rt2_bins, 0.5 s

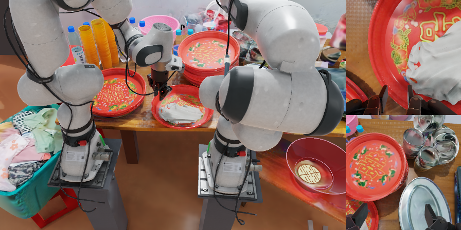R 352 -328 403, 51 0 -86, 4 -100 2, 89. L 278 18 81, 4 8 -100, -65 -75 -9, 34. Camera -641 -126 914, 69 6 -72, 8 -100 0

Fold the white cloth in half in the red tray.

0 128 128 128 128 128 128 0 128 128 107 127 128 130 157
